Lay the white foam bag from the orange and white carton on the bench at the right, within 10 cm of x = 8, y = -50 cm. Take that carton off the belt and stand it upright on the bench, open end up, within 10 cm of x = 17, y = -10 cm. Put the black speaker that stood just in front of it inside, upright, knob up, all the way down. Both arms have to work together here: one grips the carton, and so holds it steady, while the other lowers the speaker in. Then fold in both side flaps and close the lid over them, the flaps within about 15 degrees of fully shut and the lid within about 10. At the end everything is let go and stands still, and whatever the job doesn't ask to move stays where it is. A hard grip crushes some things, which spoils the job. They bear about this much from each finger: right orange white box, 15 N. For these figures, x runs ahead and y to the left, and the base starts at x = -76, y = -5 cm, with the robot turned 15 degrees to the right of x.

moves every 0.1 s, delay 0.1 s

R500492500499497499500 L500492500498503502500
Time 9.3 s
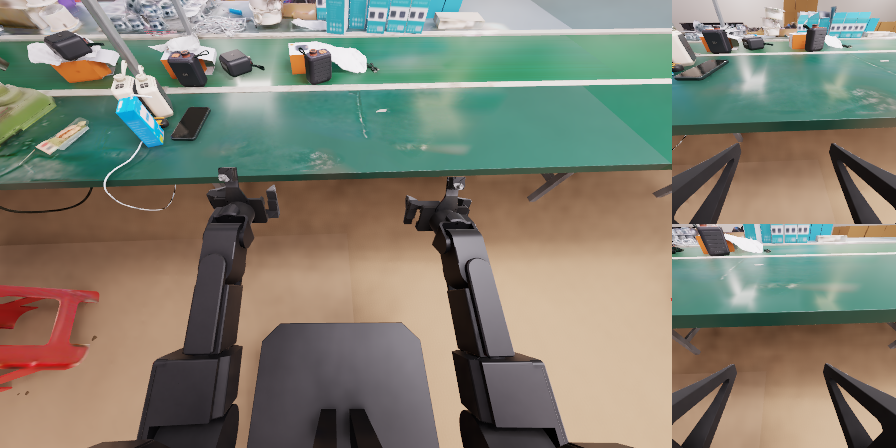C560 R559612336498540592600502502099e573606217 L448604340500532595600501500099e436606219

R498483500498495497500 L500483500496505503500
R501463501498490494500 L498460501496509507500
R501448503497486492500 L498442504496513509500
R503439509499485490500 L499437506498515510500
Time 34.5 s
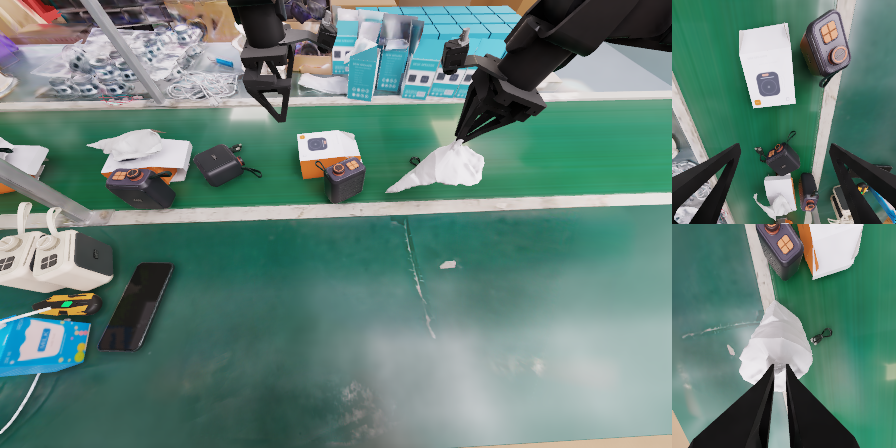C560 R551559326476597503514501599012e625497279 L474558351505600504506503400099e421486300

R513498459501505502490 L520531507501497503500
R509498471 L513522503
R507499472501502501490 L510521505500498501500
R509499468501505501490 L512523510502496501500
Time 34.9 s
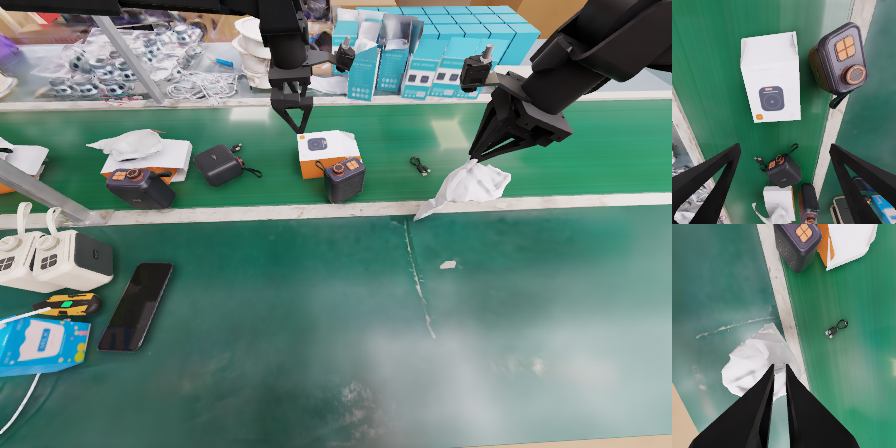C560 R554559316475597505521501598012e631498271 L481566353503600506508505400099e427490304

R512499458500504501490 L518531509501496503500
R508499472 L512523503
R509503475501502501490 L511520505501498502500e511518507
R515507472501504501490 L511522509502497501500e512520507
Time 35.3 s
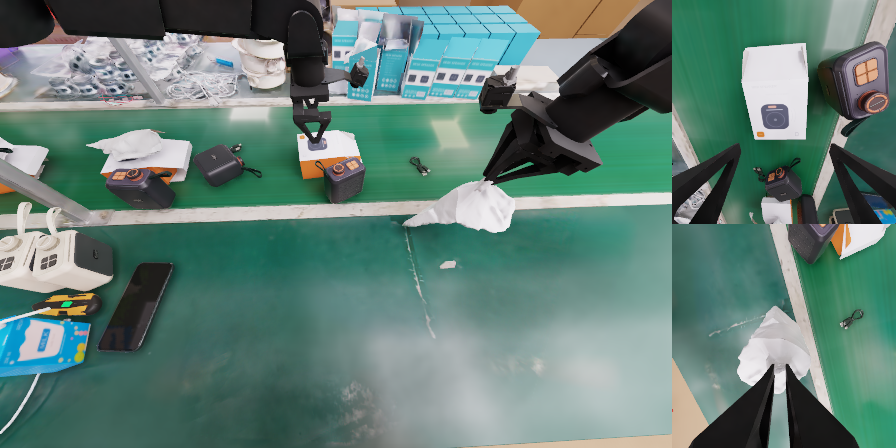C560 R557560305475597506525500597012e636499262 L486573356498600508512508401099e433495307

R516508469500504501490 L515524505500497500500
R518514475 L512518504
R521521479 L507511505
R521522481497502501490 L502510505501498500500
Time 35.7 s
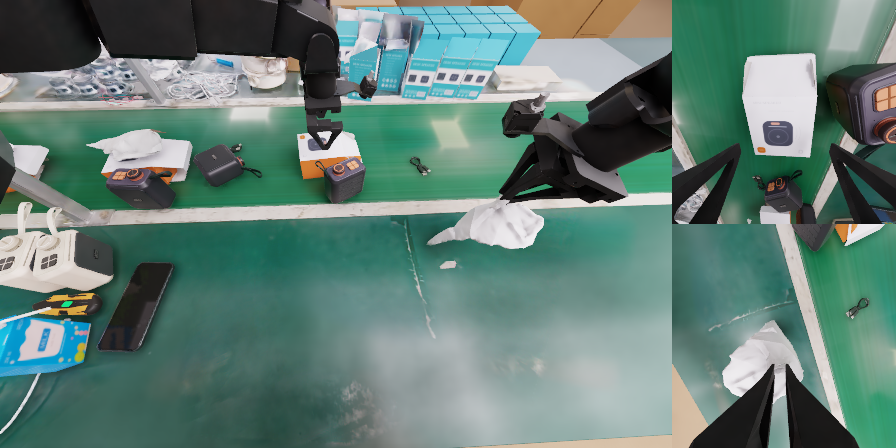C560 R564565297474596509526498596012e641501252 L491579357499600508513509401099e437499309

R521522482497503501490 L500509503
R523524485 L500507501
R524523484498503500490 L499505501
R525523485498503500490 L499505501
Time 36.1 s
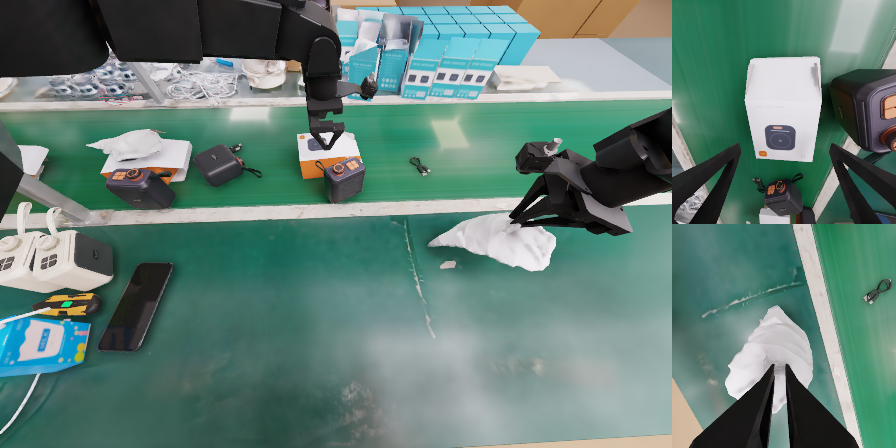C560 R572573292474596508526499596012e644504244 L491580358499600509515509401099e437499309

R526524487 L499505501
R525524486497504500490 L499504500
R526523487498504500490 L500503501
R525523487
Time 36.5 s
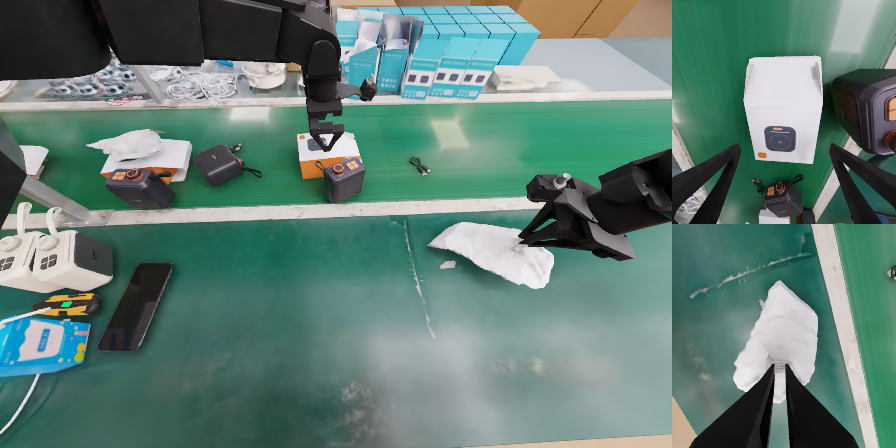C560 R579581289473596509525498597012e645506237 L491581358499600509515509402099e437500309

R526523486497504500490
R522519488497504500490
R518516491499503500490
R516513490499503500490
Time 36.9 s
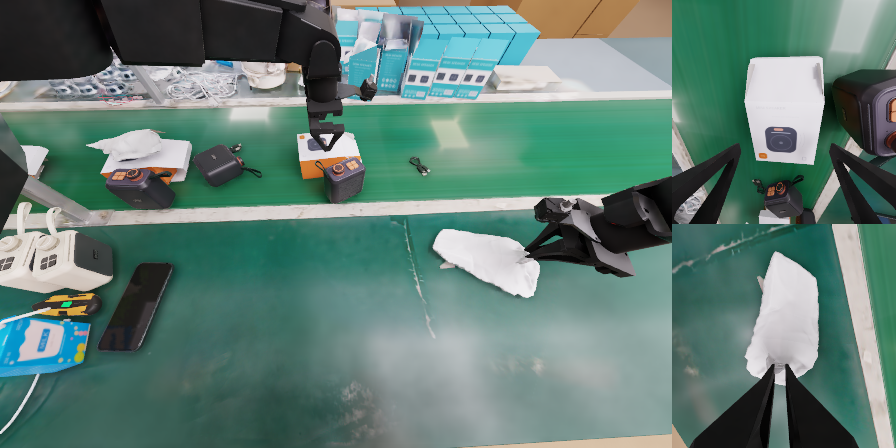C560 R586588286473596509526498597012e646506233 L491581358499600509515509402099e438500310

R514511490498503500490
R512509493
R511508493
R510508493
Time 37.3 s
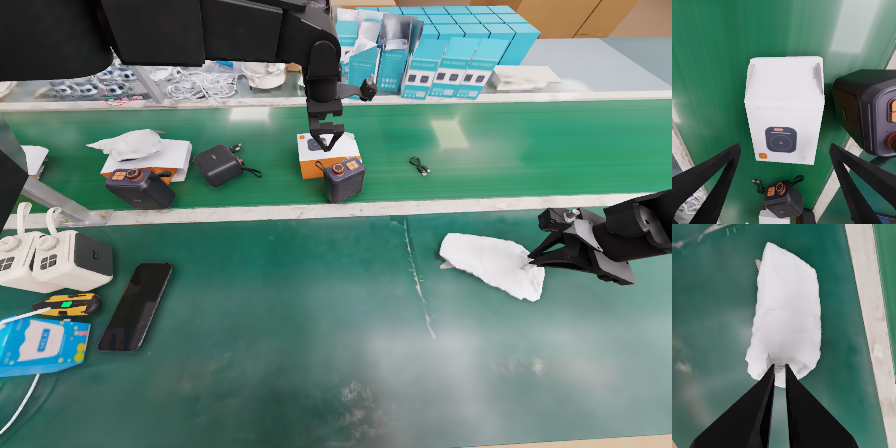C560 R589591284473596508526499597011e646506231 L491581358499600509515509402099e438500310

R510508492
R510508492
R510506493
R508504494
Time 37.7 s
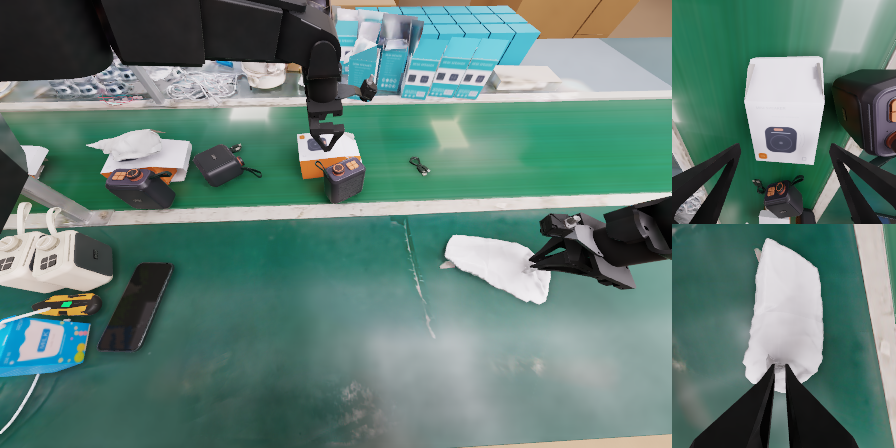C560 R591593283473596508526499597011e646507230 L491581358499600509515509402099e438500310

R506503495
R505503495
R505503495
R505502495
R505502495
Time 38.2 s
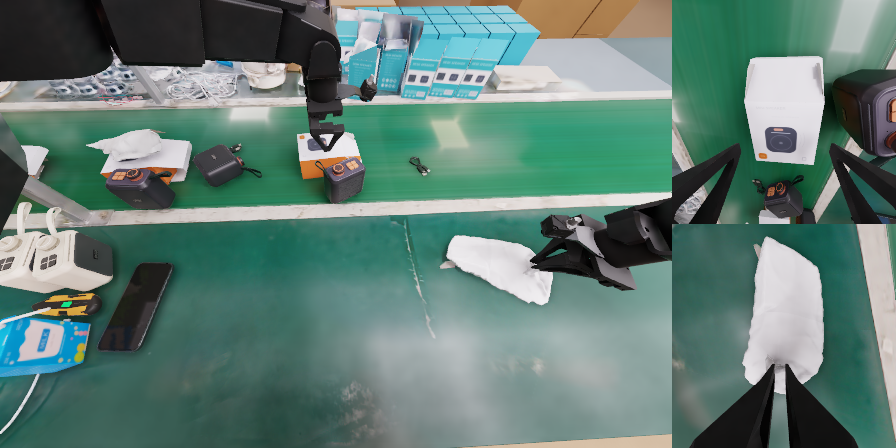C560 R592593283473596508527499596011e646507230 L491581358499600509515509402099e438500310

R503502496
R501501498
hold
hold
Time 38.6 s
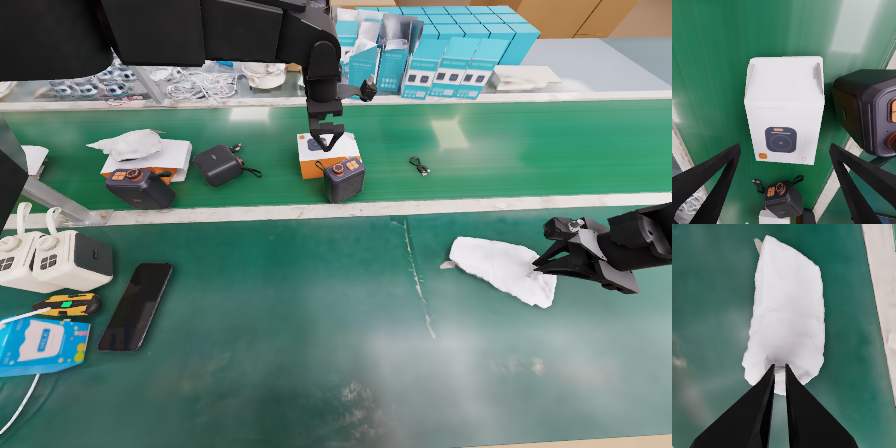C560 R592594282473596508528500596011e646506229 L491581358499600509515509402099e438501310

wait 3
R500500500500500500535 L499505499
R500500500500500500535 L499510498499499501500
R500500501500500500528 L498517497
R500500500500500500508 L500520499
R500486501 L499516500
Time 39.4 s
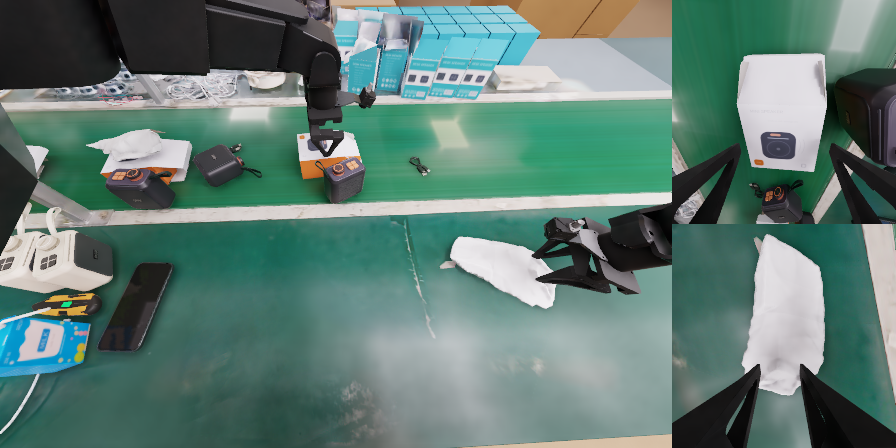C560 R593594282474596508528500596045e646506227 L491586357498600508515508402099e438503310

R500472501 L499512501e498512501
R498461508504499500500 L499505501e496508500
R493457511505498501500 L502501500
R491463509504497501500
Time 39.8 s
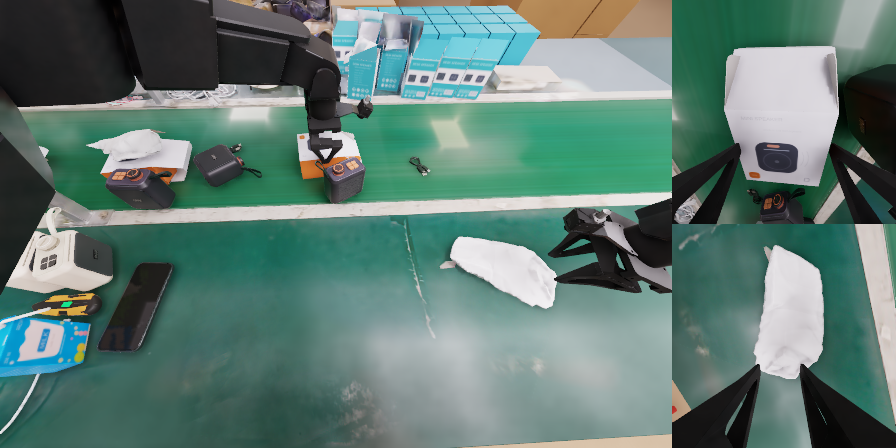C560 R593583280474596503528504596045e646506224 L490590358496600508516509402099e439506311

R481475512504493501500
R469483515504490503500
R460486516503486503500
R459486517503485503500
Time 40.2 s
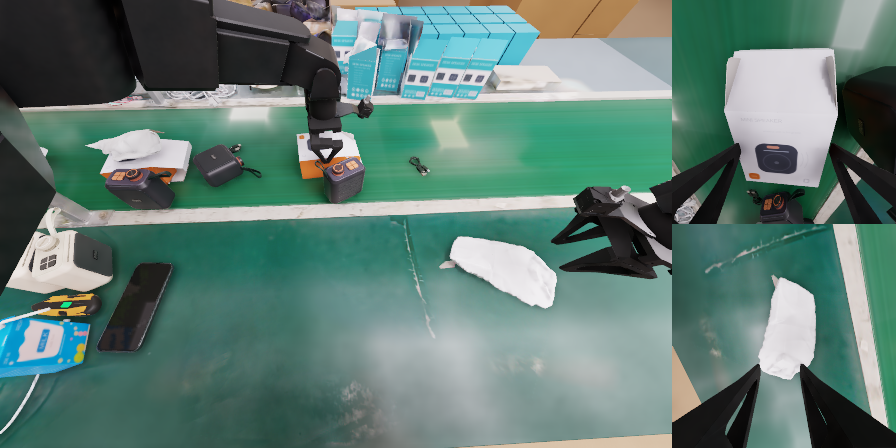C560 R584577283471596502519503598045e646506229 L491590358497600508516509402099e439506311

R460487516502486503500
R460487517502486503500
R472490512503490502500
R472490512503491502500e494505529
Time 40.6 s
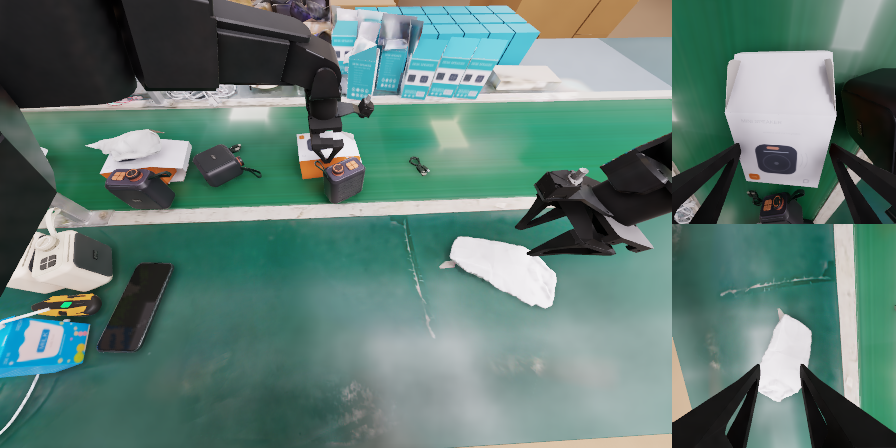C560 R571574288468595497504504600045e643505245 L491590358497600508516509402099e439506311

R468489513502489502500e491506534
R458492513500485503500
R472494510501490502500
R475494512501492502500
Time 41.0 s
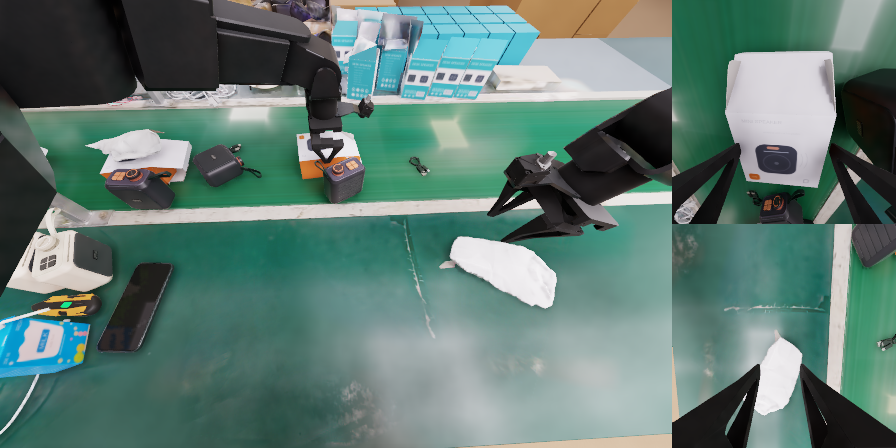C560 R560571291466594494490503599045e639506257 L491589358497600508516509402099e439506311

R470492513501491503500
R460490516501487503500
R473492511502491502500
R474492513502492502500
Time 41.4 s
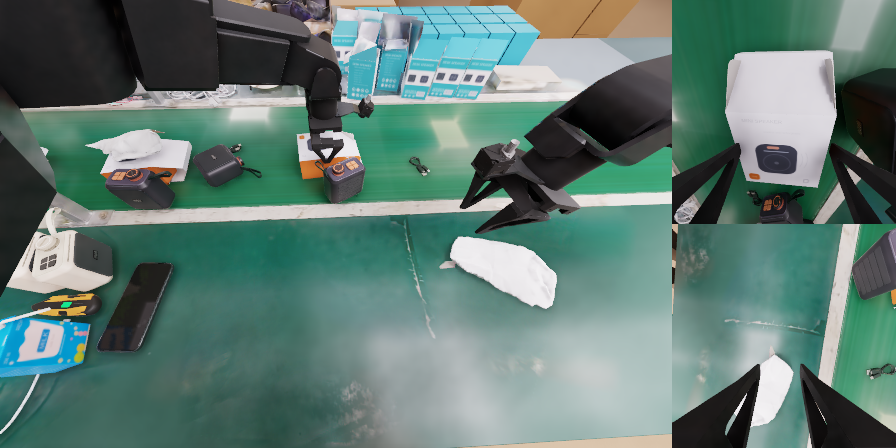C560 R549570294464593488478504597045e633506269 L491589358497600508516509402099e439506311

R472491514502491503500
R466490515502490503500
R473490513502492502500
R483491510502495502500
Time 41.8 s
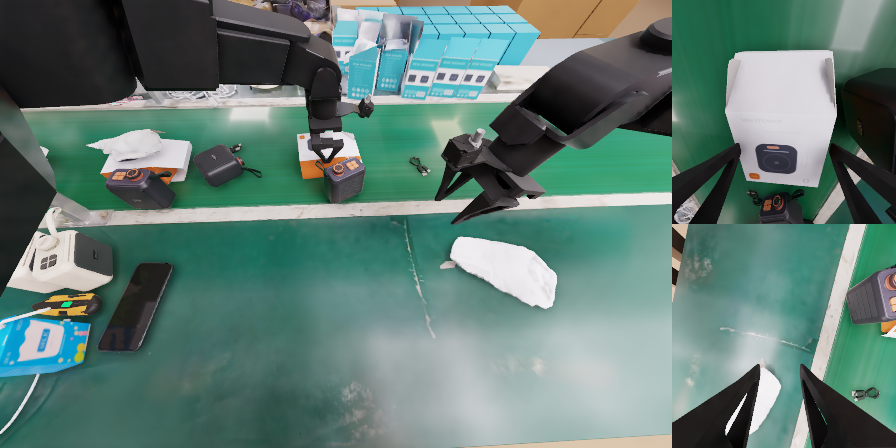C560 R541568297463592484468503595045e627507278 L491589358497600508516509402099e439506311

R485491510502496502500e490502513
R485492508502496502500e490503513
R482493507501496502500
R486497504500495501500
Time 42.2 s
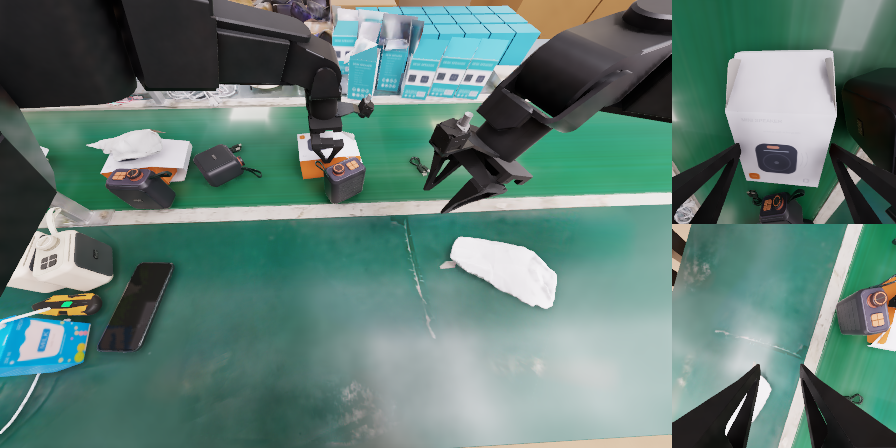C560 R536566300462591485464501593045e624507283 L491589358497600508516509402099e439506311

R487497504500496501500
R488497505501497501500
R488496504501497501500
R487496504501496501500
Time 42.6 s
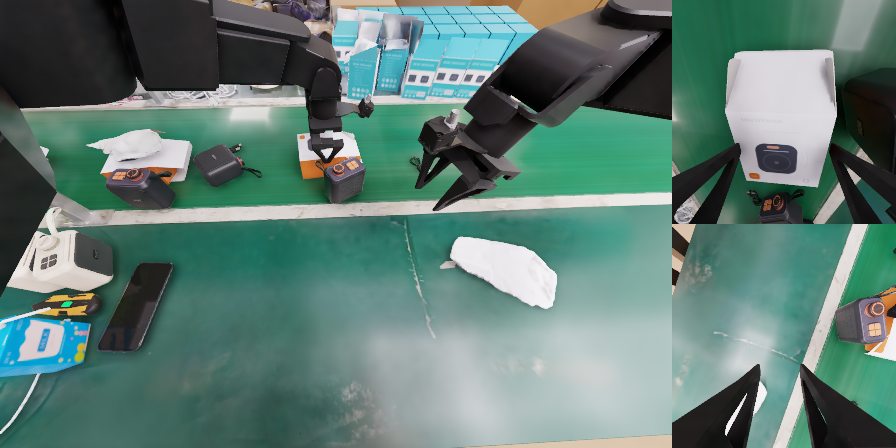C560 R534566301463591483461501592045e621507286 L491589358497600508516509402099e439506311

R490496503501497501500
R492496502
R495496502
R495496501
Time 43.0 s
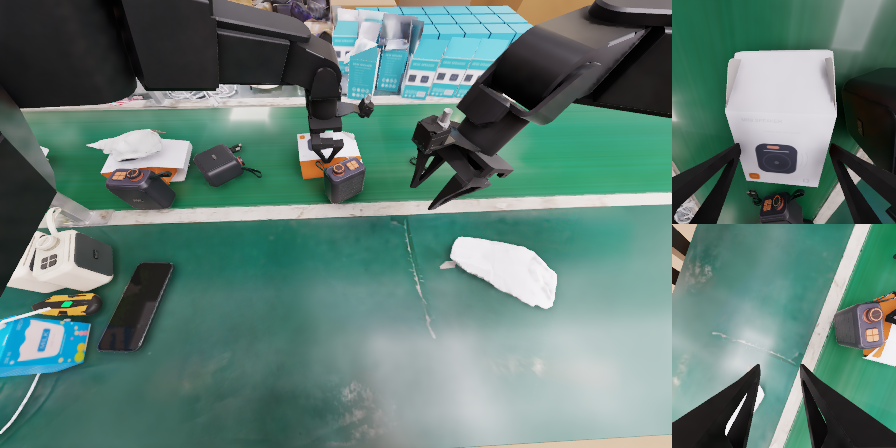C560 R532565301463591482459501591045e620507287 L491589358497600508516509402099e439506311

R494496502
R495496501
R495497501
R497499501
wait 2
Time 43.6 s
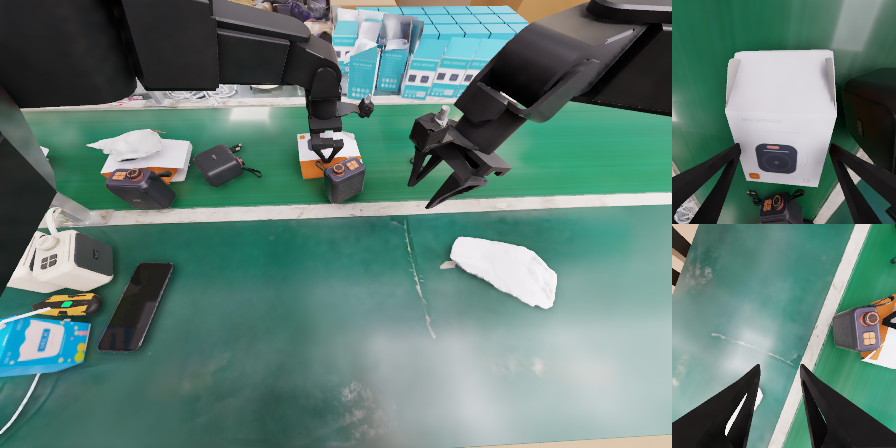C560 R531565301463591482458501591045e619507288 L491589358497600508516509402099e439506311

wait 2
L500500501
hold
L500499503
L500498506500500499500
L499498508
L499498507
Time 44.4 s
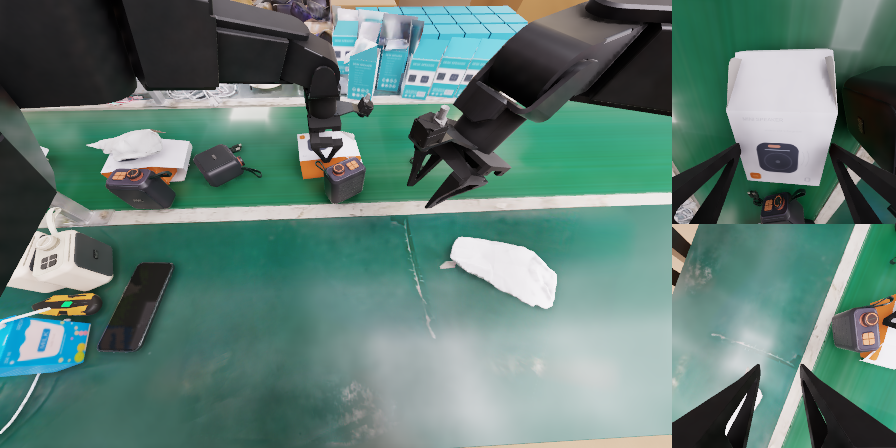C560 R531565301463591482458500591045e619507288 L490589359498600508515508402099e439506311

L500499504
L501500502
L501500502
L502500501
L501500502
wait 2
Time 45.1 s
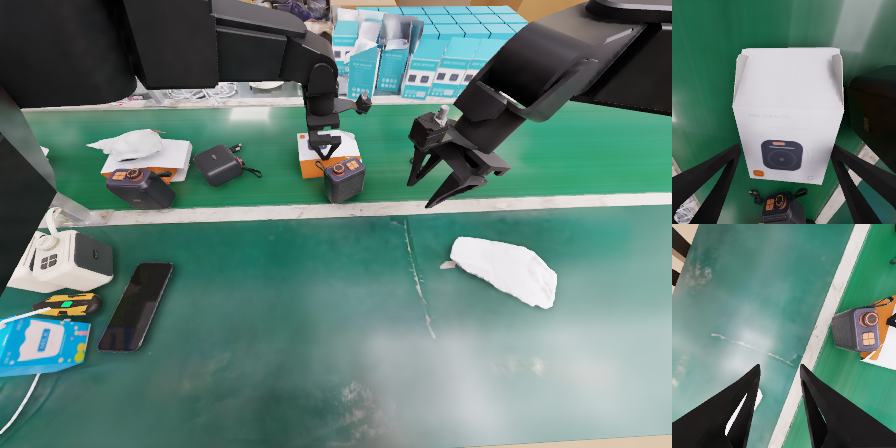C560 R531565301463591482458500591045e619507288 L490589360498600508516508402099e439506311

hold
hold
hold
hold
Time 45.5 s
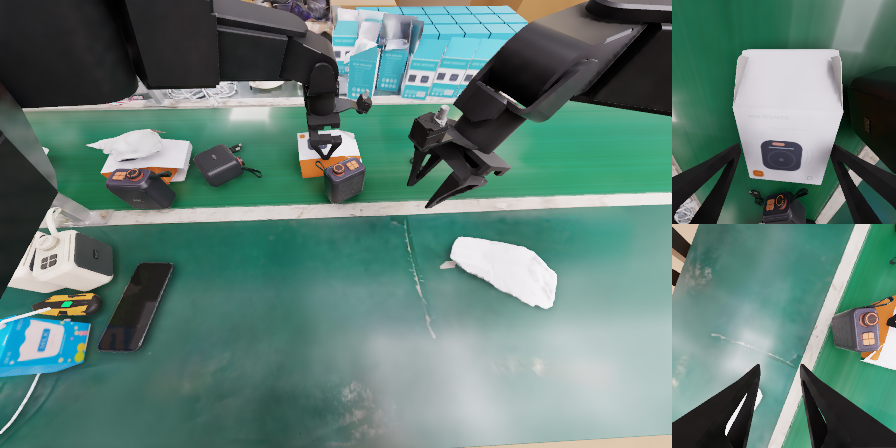C560 R531565301462591482458500591045e619507288 L490589360498600508516508402099e439506311

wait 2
L500502500
L500503501
L500504501
L500506501
L499508501
L498509500
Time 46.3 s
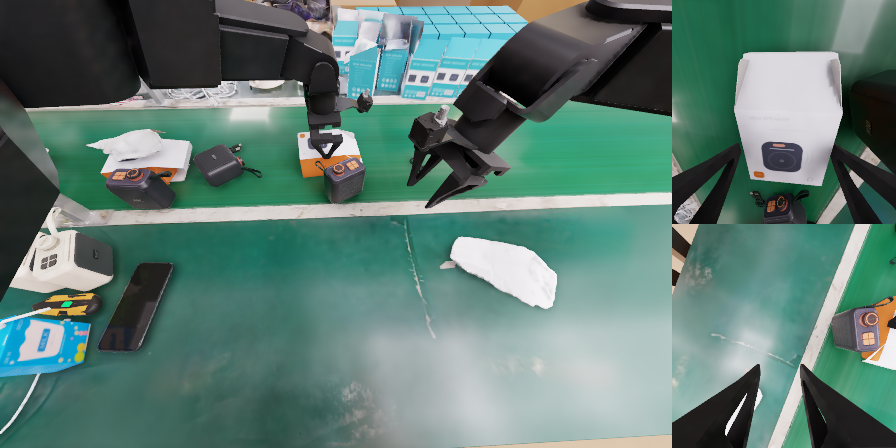C560 R531565301462591482458500591045e619507288 L491589361499600509516509402099e440507311

L498508500
L497506499
L498505499
L498505499
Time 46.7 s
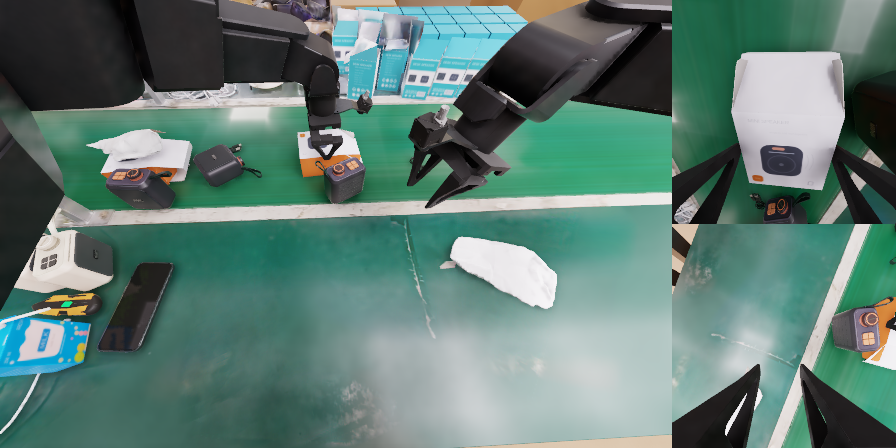C560 R531565301462591482458500591045e619507288 L491590361499600508516509402099e440507311

L498505499
L498505499
L498504499
L499502499
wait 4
L500503499
L500505499498500500500
L500507499496500499500
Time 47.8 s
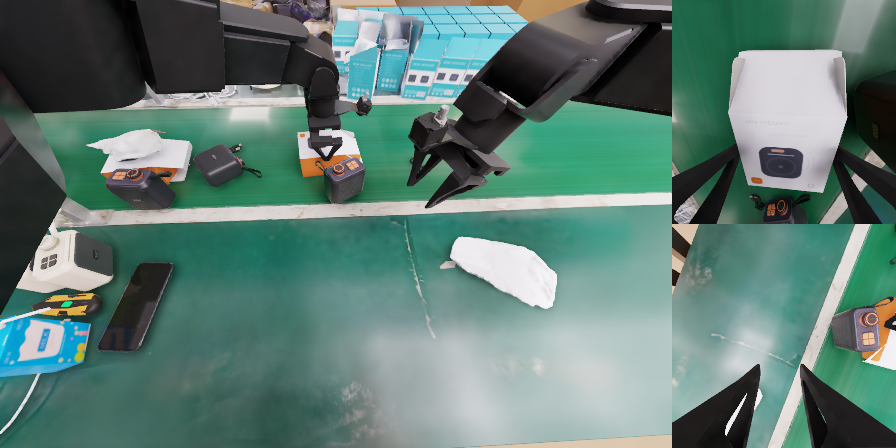C560 R531565301462591482458500591045e619507288 L490591360499600508515508401099e440509311

L500508501496499499500
L500508502496499499500
L501505502
L500504502498499500500
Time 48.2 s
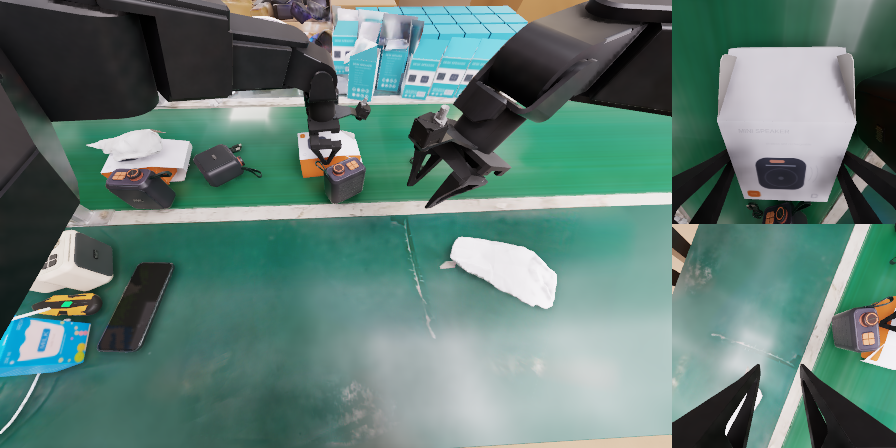C560 R531565301462591482458500591045e619507288 L490594360500600502515503401099e442511312

L500503501
L501502501
hold
hold
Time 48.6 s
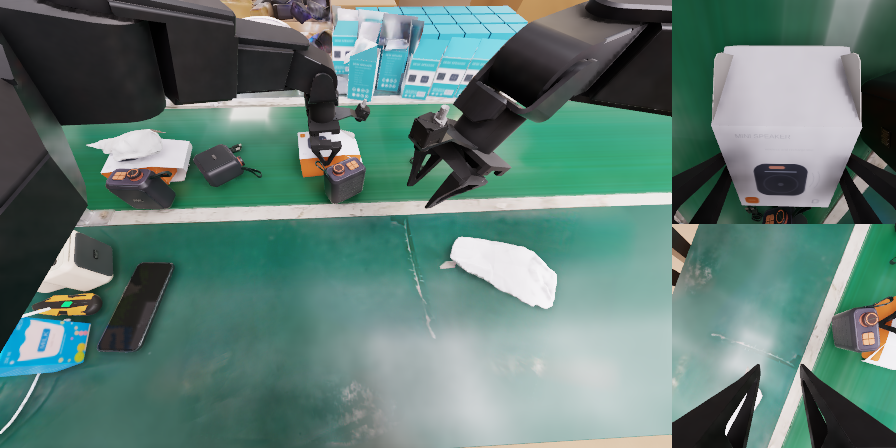C560 R531565301462591482458500591045e619507288 L490595360500600501515501401099e443512312

hold
L501500501499500499495
L500500501499500499495
L499501501500499500495
L500501499500500500495
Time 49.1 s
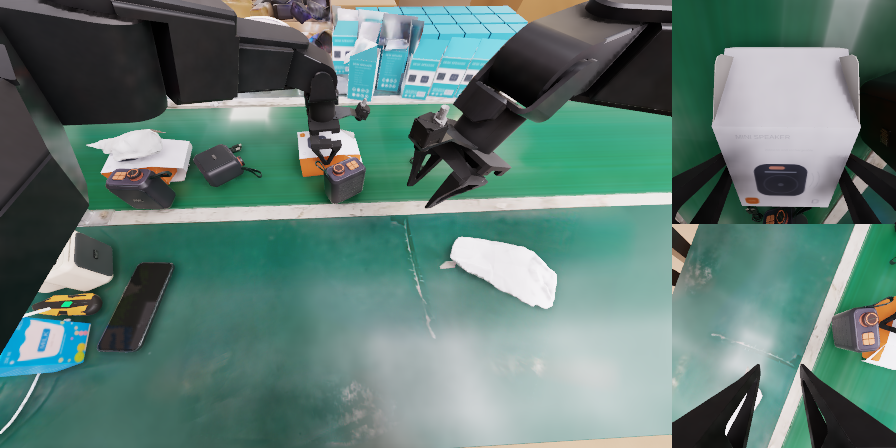C560 R531565301462591482458500591045e619507288 L490595361500600501516501401098e443512312

L500501498499501500495
L500501499499500500508
hold
hold
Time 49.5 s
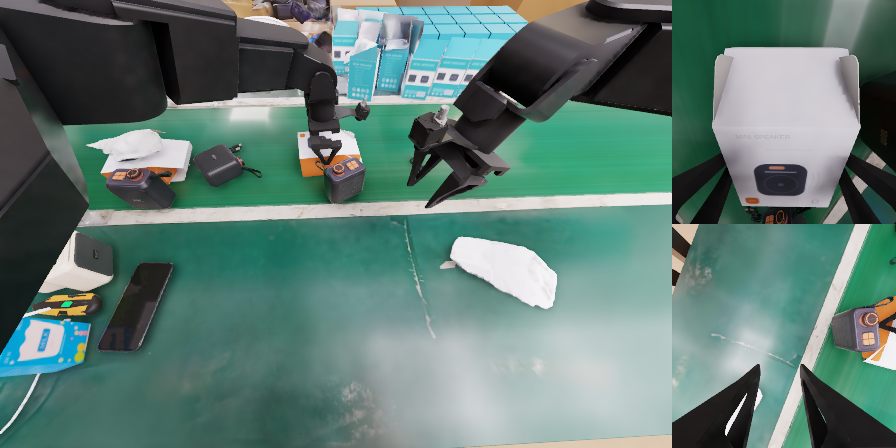C560 R531565301462591482458500591045e619507288 L491595361500600500516500401098e443512312

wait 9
L500493499501500498500
L500486499501500496500
L499466498503500491500
L496448499504499486500
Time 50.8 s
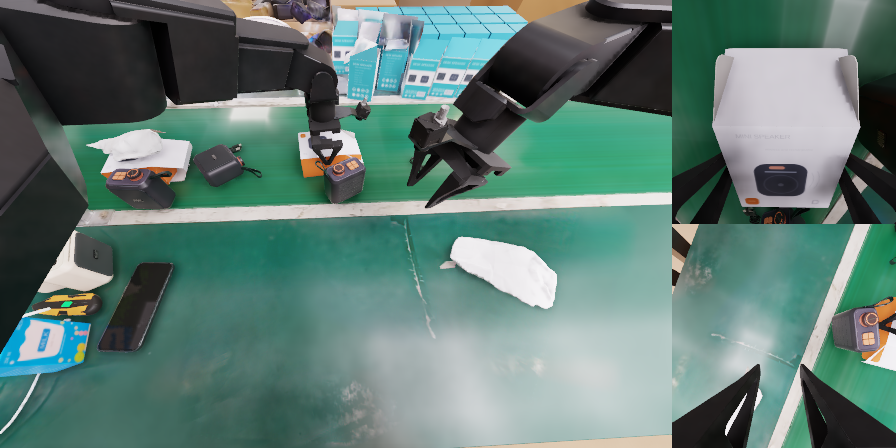C560 R531565301462591482458500591045e619507288 L492593359505600500517499401098e440509311

L494432502506499484500
L495431502507498484500
L499443487506499483500e449486481
L499452476507500483500e444495477
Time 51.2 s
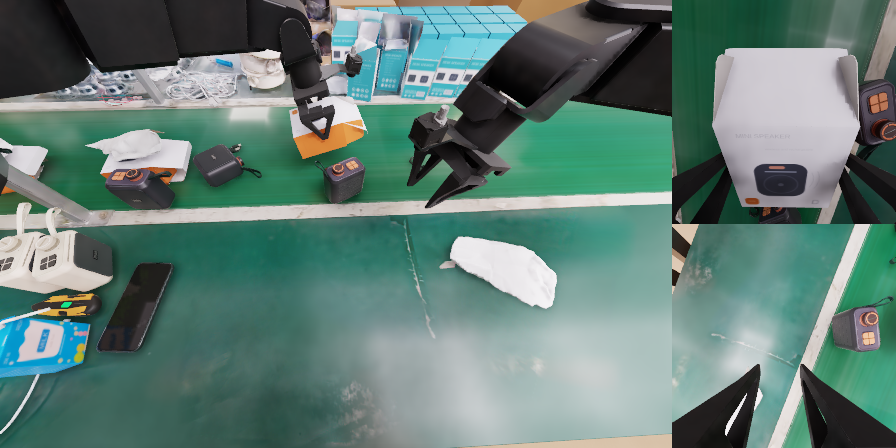C560 R531565301462591482458500591045e619507288 L490571360526596508522502403098e424502305

L499467465506501483500
L499480458505502486500
L501486457504502488500
L501488456504502488500
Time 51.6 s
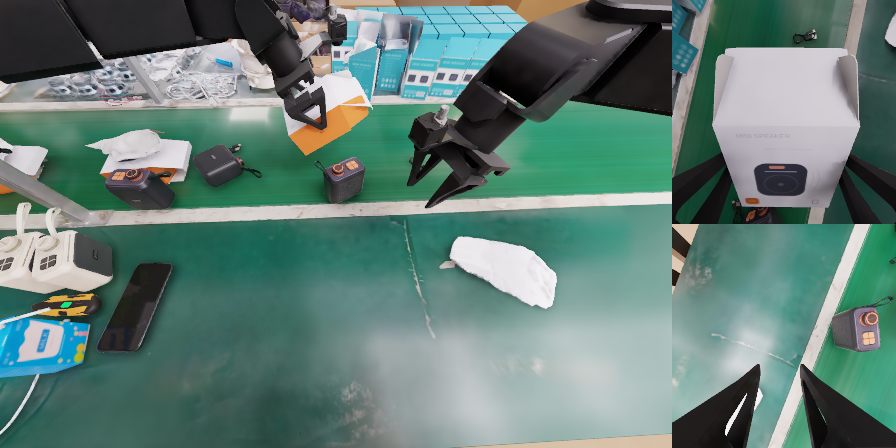C560 R531565301462591482458500591045e619507288 L489562348545588516526503404098e406503297

L499489456505502487500
L497490459505501488500
L497493459505501488500e466519473
L498494457506501486500e467522471
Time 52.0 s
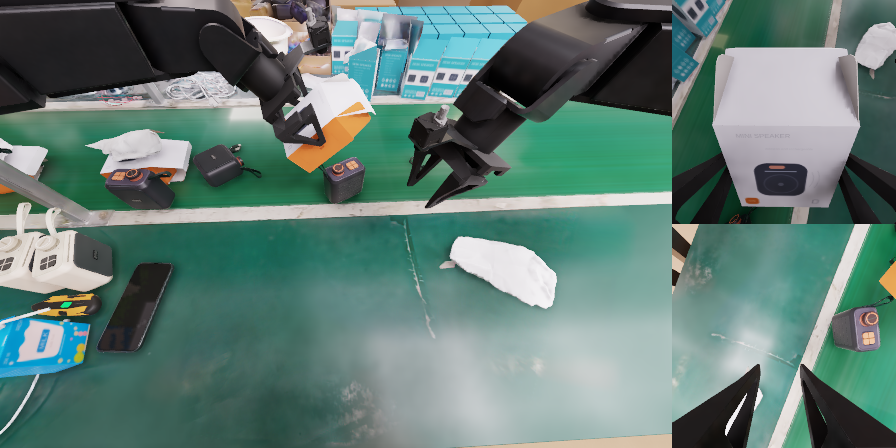C560 R531565301462591482458500591045e619507288 L489560335559578522529505404098e394508288

L498497459504501487500
L495497459504501489500
L497494460506500487500
L495497461504500489500
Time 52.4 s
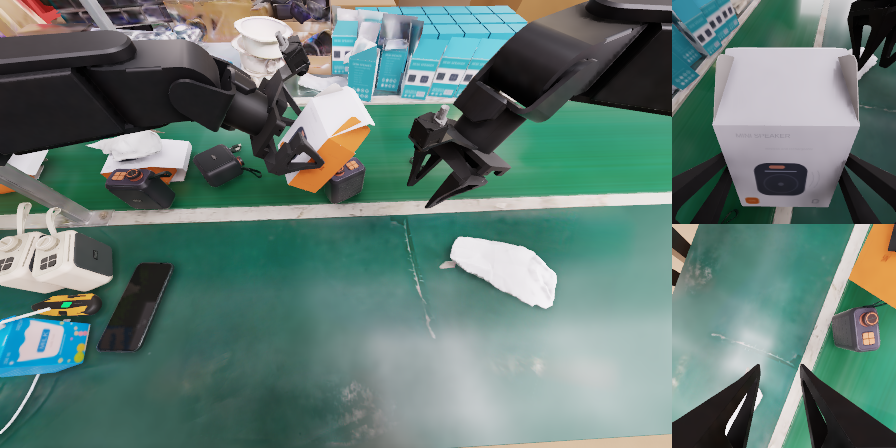C560 R531565301462591482458500591045e619507288 L489561322572563528532505405098e385515278

L496498459504501489500
L497495460506500486500
L495497461504500488500
L495502461504500489500
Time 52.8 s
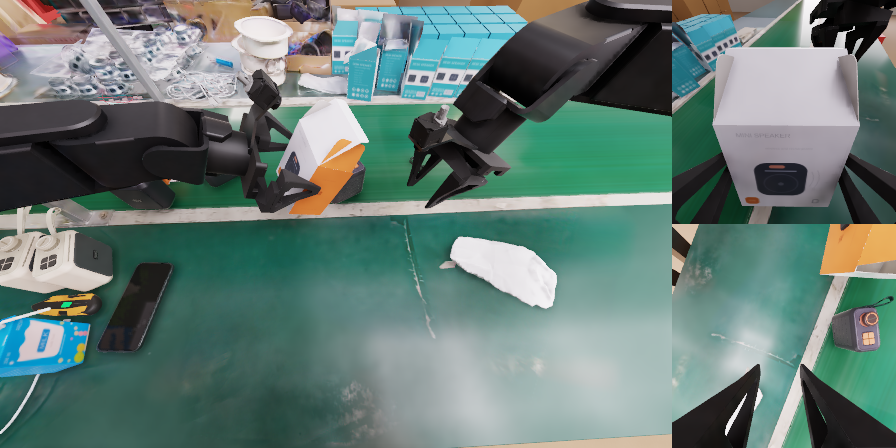C560 R531565301462591482458500591045e619507288 L487562309581549532535503406098e378521268

L497504462505499486500e486519471
L496508464502500489500e488517475
L496512470502499489500
L497512476506498487500
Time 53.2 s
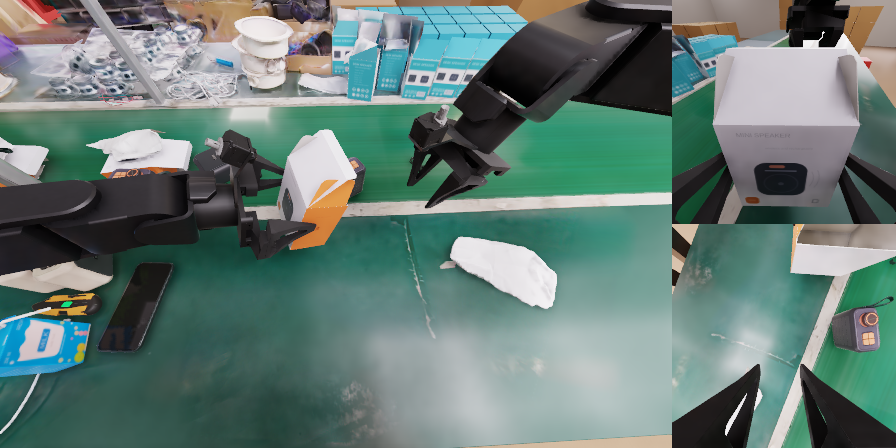C560 R531565301462591482458500591045e619507288 L487564299588529537538505408098e374528260

L496523471501499490500
L496525472501499491500
L495521478504499488500
L494526478501499490500
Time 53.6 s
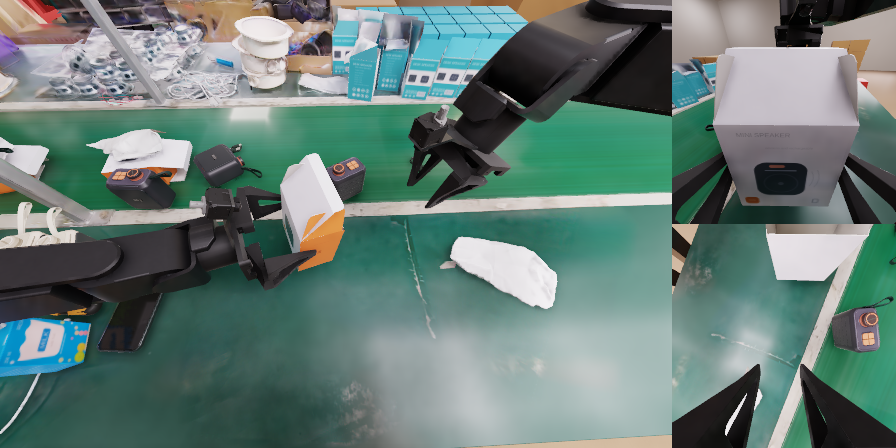C560 R531565301462591482458500591045e619507288 L487573288592510539539501408098e374535256

L494527488501497495500
L496520492502498496500
L499515492502500495500e503516495
L499513494501500496500e502513494
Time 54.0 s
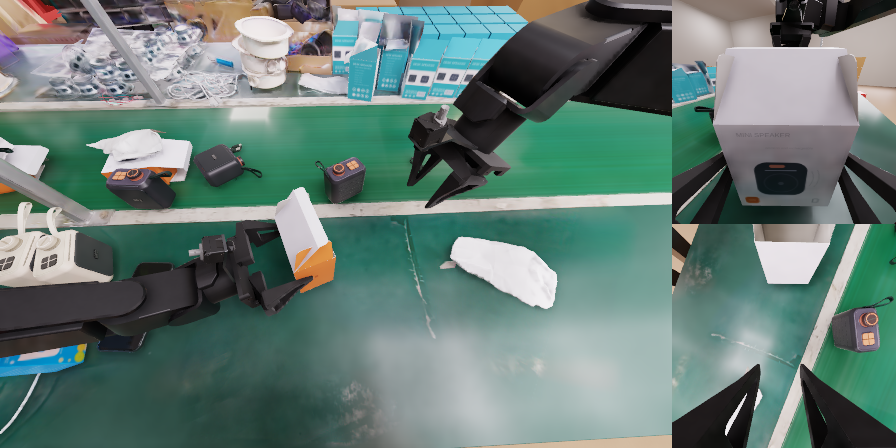C560 R531565301462591482458500591045e619507288 L485582283591502541541499409098e374542254

L499510500
L500505504503500500500
L500502504503500500500
L500503502
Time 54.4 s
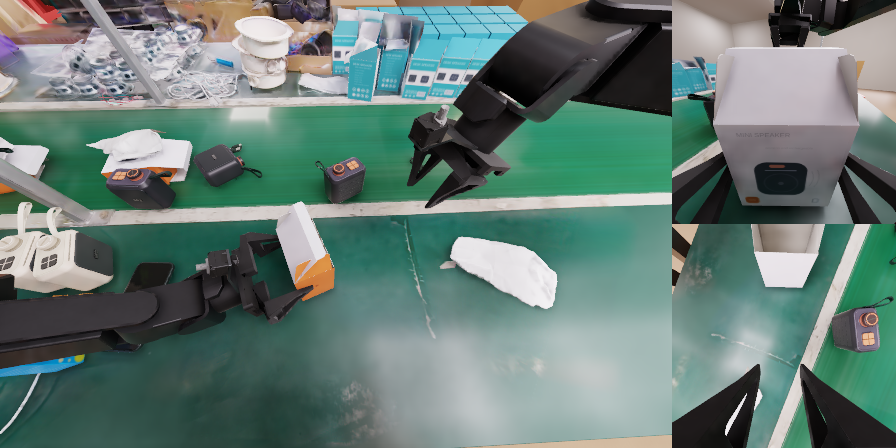C560 R531565301462591482458500591045e619507288 L484587282591502542542498409098e375545253

L500502502
L501502502
L500504502
L500503502
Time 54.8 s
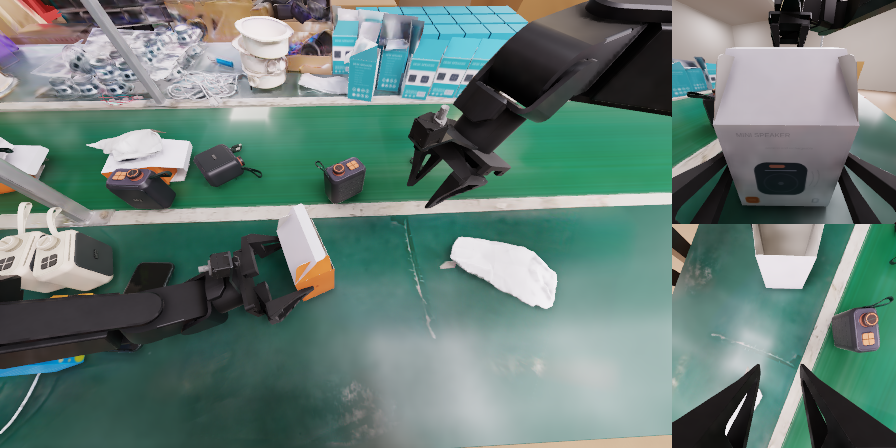C560 R531565301462591482458500591045e619507288 L485587282591500542542498409098e376546253

L499502502
L499502502
L499502503
L499502502
L499501503
L499501502
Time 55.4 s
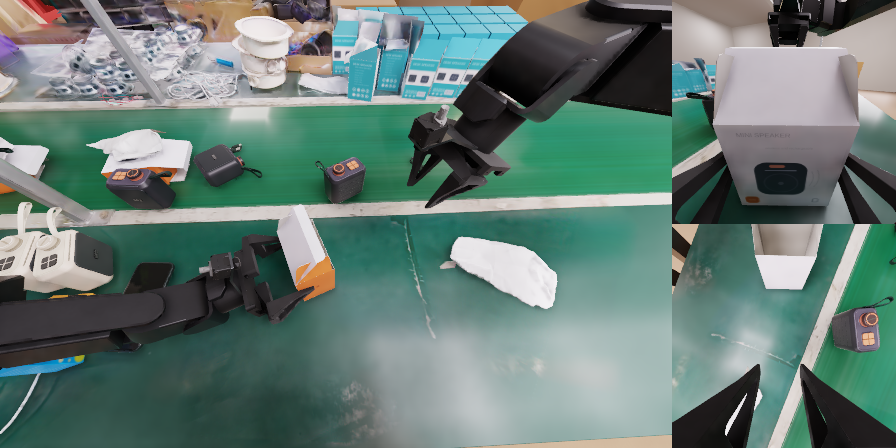C560 R531565301462591482458500591045e619507288 L485588282591500541541498409098e376547253

L499502502
L499502502
L499502502
L499502502
L499502501
L499501502
R490501496500500501483 L499501502
R481501492500500501483 L499501501
R470501485500498500491
